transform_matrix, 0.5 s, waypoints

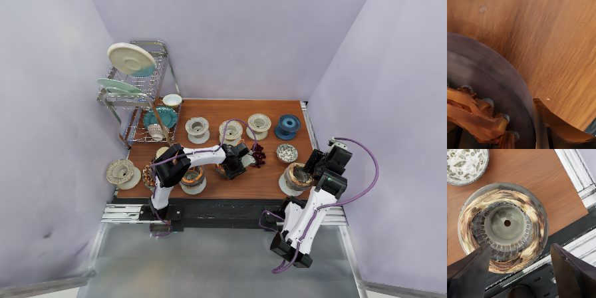R 139 -385 248, 61 -35 -71, -50 -87 0, 56. L 201 -39 36, 6 -28 -96, -93 -37 5, 39. Camera -182 5 961, 50 0 -86, 1 -100 1
right matrix: 0.619 -0.497 0.608 0.139 -0.355 -0.868 -0.348 -0.385 0.701 0.000 -0.713 0.248; gripper: 0.056
left matrix: 0.369 -0.927 0.061 0.201 -0.886 -0.371 -0.277 -0.039 0.280 0.048 -0.959 0.036; gripper: 0.039

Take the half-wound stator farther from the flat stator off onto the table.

right matrix: 0.619 -0.497 0.608 0.139 -0.355 -0.868 -0.348 -0.385 0.700 0.000 -0.714 0.248; gripper: 0.057
left matrix: 0.369 -0.922 0.116 0.209 -0.877 -0.387 -0.285 -0.049 0.308 0.004 -0.951 0.014; gripper: 0.000
